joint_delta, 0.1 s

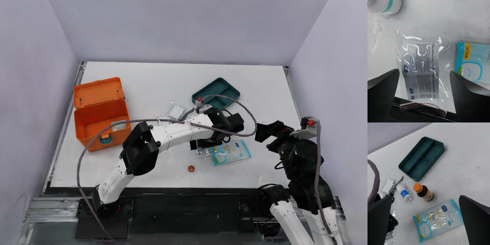R joints 14 16 37 -33 14 28, 205 -280 267, 98 -1 -19, -8 -90 -42, 86. L joints -65 126 115 -77 -30 -77, 230 -59 111, 47 19 -86, 24 -97 -9, 69. Camera -185 39 940, 52 -3 -85, -1 -100 3

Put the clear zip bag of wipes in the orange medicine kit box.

L502472510491508501489
